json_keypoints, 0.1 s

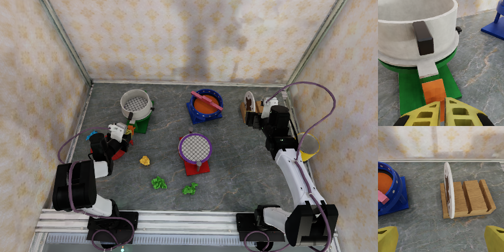R 398 -294 232, 85 2 -52, 2 -100 0, 72. L 376 277 90, 85 -40 -35, -42 -91 0, 0. Camera -108 11 995, 50 -1 -87, 1 -100 2
{"right": {"points": [296.3, -295.8, 294.5, 397.5, -247.7, 231.6, 399.4, -339.8, 231.6]}, "left": {"points": [274.6, 324.8, 131.7, 372.2, 267.9, 89.9, 380.6, 286.0, 89.8]}}

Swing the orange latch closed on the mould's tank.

{"right": {"points": [296.3, -296.0, 294.2, 397.7, -247.4, 231.5, 399.6, -340.4, 231.6]}, "left": {"points": [290.2, 325.8, 143.8, 390.5, 273.6, 102.5, 398.2, 292.0, 102.8]}}
